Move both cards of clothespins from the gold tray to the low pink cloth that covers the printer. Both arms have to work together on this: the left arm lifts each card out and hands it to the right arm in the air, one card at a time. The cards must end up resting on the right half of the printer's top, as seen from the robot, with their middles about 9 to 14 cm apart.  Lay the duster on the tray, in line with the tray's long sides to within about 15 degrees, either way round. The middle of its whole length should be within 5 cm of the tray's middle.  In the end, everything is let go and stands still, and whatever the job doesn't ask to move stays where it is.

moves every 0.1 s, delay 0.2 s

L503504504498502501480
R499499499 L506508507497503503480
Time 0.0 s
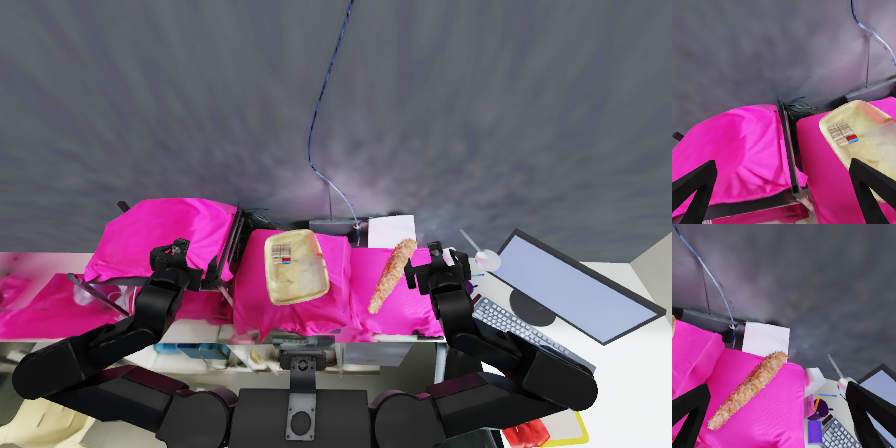C550 R562659360500537593595472511099e625671287 L413657359502535594595530487099e348670287

R499499499 L511520516492506506489
L517529525488509509500
L521537534483511510500e508490527
L523541538481513511500e511488532
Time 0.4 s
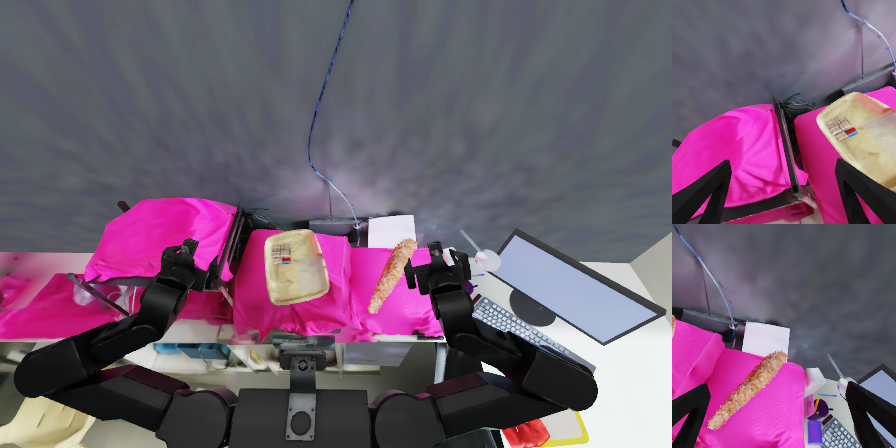C550 R562659360500537593595472511099e625671287 L416662362505539592591536479078e349670289

L522538539482512512500
L523534540483512511500
L524542541481513512500
L522546541480512513500
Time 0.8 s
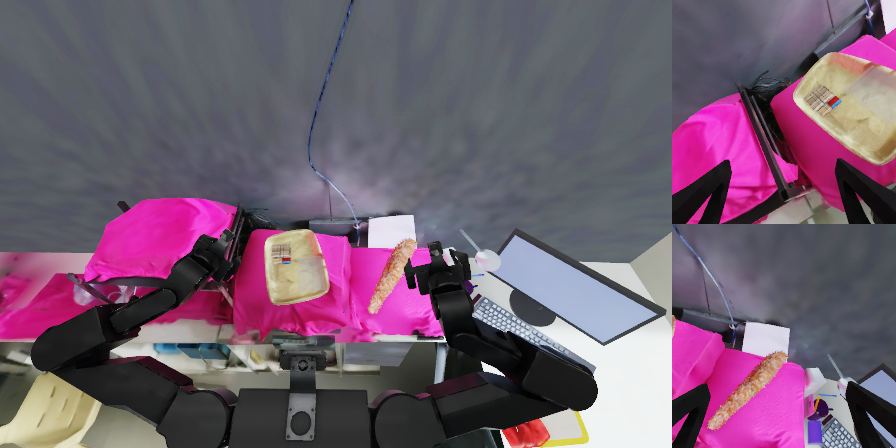C550 R562659360500537593595472511099e625671287 L426677374513562578577543453078e353666302

L521544541481511513500e531485546
L523543542481511512500e537482547
L520538543483511514500
L522532544484511513500
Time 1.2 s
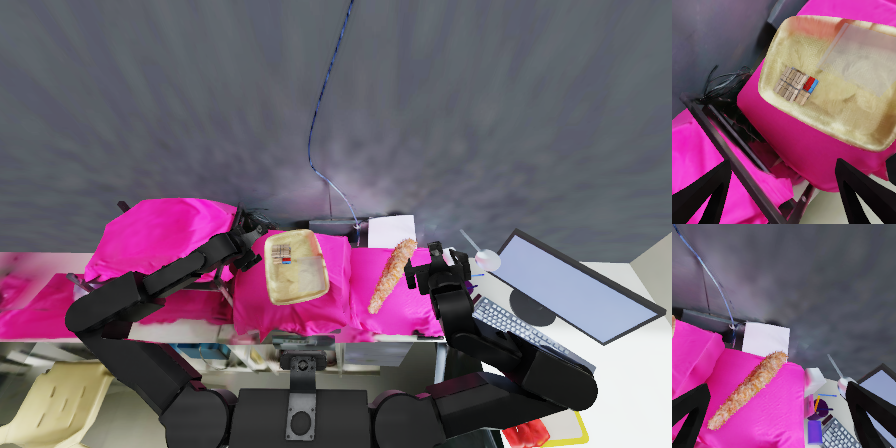C550 R562659360500537593595472511099e625671287 L436697388514583554555539426078e363664320

L521537543483510513500
L521542544483510513500e564489547
L517549540482510513500e570493544
L509545540484509516500
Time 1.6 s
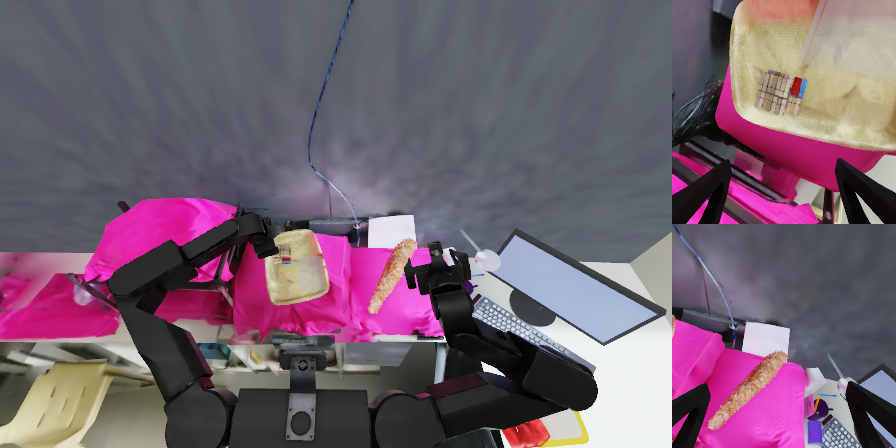C550 R562659360500537593595472511099e625671287 L447711402506595531530528409078e382660339

L506535535487506511500
L502540528488504510500
L497534516491502508500e549510517
L497522513495500505500e539502510
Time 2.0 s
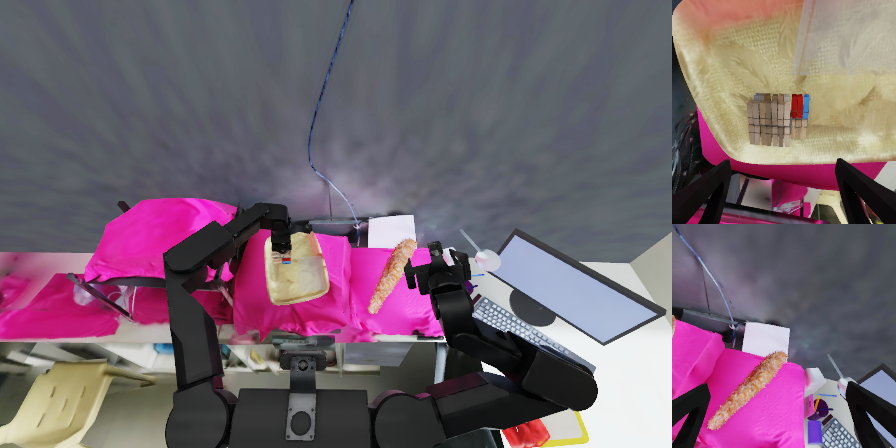C550 R562659360500537593595472511099e625671287 L452727413492599509509510401078e407661354

L494504509499501505500
L498494509
L501494504
L501495503
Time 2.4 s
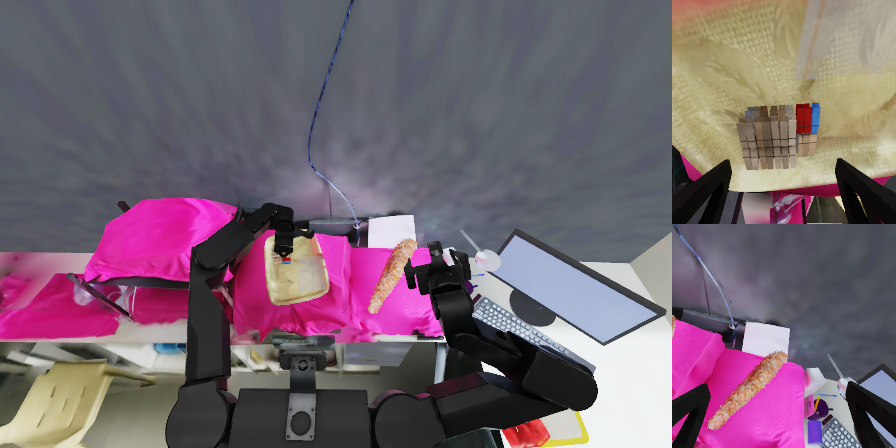C550 R562659360500537593595472511099e625671287 L451737416486599501507502400078e420665358

L501495503
L501495503
L502495502
L502495502
L502496501
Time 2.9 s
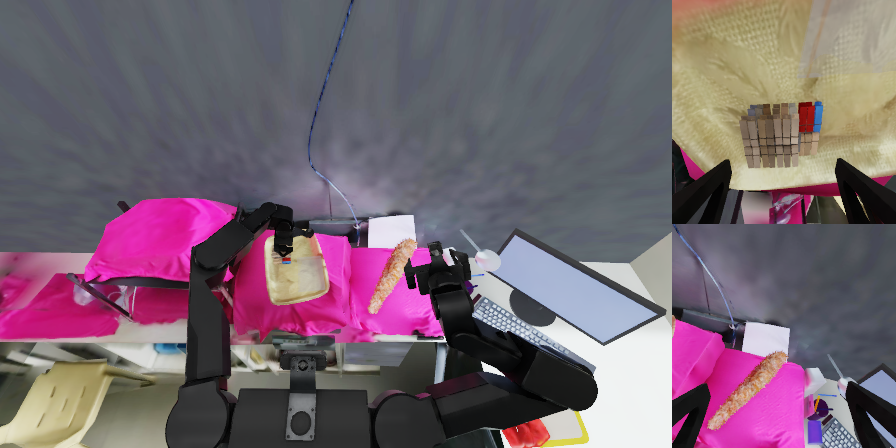C550 R562659360500537593595472511099e625671287 L451737417486599501507502400078e420664358

hold
hold
hold
L500506502500500500495
